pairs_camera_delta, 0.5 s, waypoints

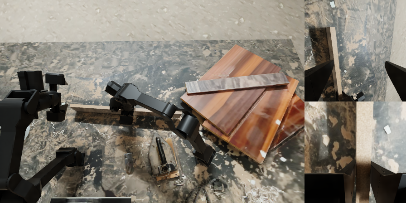R -128 49 830, -16 35 92, 7 -93 36, 14. L -369 -28 668, 1 -19 98, 10 -98 -20, 85. Camera 861, 1 -36 -93

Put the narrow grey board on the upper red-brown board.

R: position x=+87 y=-28 z=-61 rotation rx=+0.7 ry=-1.1 rz=+0.8 grip=-14 | L: position x=+1 y=+0 z=+0 rotation rx=+0.3 ry=+0.0 rz=+0.0 grip=+1
